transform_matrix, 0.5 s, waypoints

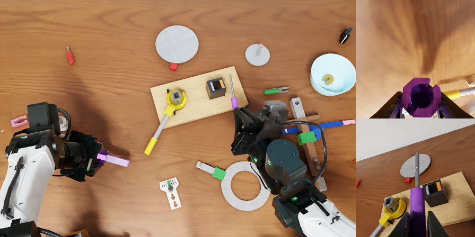R 310 -100 154, 89 36 -29, 22 -88 -41, 14. L 230 225 65, 19 -41 -89, 91 -27 32, 29. Camera 35 35 898, 33 1 -94, 1 -100 0
right matrix: 0.405 0.219 0.888 0.310 -0.301 -0.885 0.356 -0.100 0.864 -0.411 -0.292 0.154; gripper: 0.014
left matrix: 0.370 0.909 0.193 0.230 0.873 -0.270 -0.406 0.225 -0.317 0.319 -0.893 0.065; gripper: 0.029

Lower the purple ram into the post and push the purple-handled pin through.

right matrix: 0.596 0.229 0.769 0.279 -0.383 -0.762 0.523 -0.030 0.706 -0.606 -0.367 0.087; gripper: 0.000
left matrix: 0.929 0.177 0.325 0.311 0.341 -0.752 -0.565 0.169 0.145 0.636 -0.758 0.118; gripper: 0.000
